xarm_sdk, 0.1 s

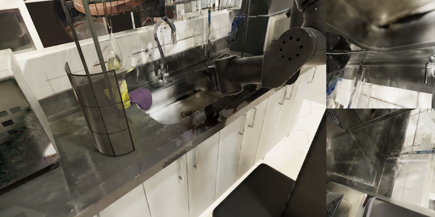R 264 -452 278, 75 30 -60, 38 -93 1, 103. L 343 83 95, 72 -58 -38, 41 -9 91, 4. Camera -272 788 462, 71 -47 -53, -60 -80 -10
right.set_servo_cartesian([264.3, -451.6, 278.1, 178.7, -53.3, 23.3])
right.set_gripper_position(850)
left.set_servo_cartesian([343.3, 83.3, 95.1, 112.7, 9.9, 55.4])
left.set_gripper_position(32)

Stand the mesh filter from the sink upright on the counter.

left.set_servo_cartesian([324.5, 69.7, 134.1, 112.0, 6.3, 48.3])
left.set_gripper_position(0)
